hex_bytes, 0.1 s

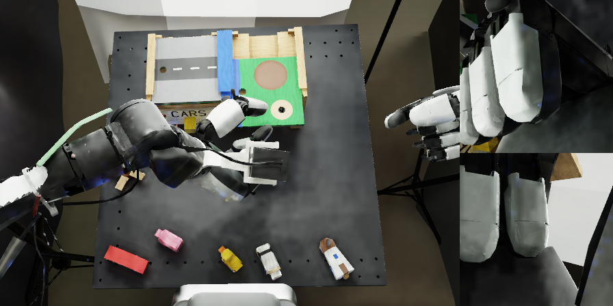R 207 631 282, -89 -41 21, 35 -90 -25, 34, tips 39 102 68, 41 43 74, 22 74 4, 36 74 -10, 49 73 -28. L 18 695 314, 48 26 84, 21 89 -40, 27, tips 25 -98 84, 24 -43 85, 23 -73 23, 39 -70 12, 57 -68 2. Camera 839, -4 94 35, 100 5 0

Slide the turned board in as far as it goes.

80080080080080080091D8008008008008008008008008008008008008008008007C57D08638077FB801A2C800800800800800800800800800800800800800800800
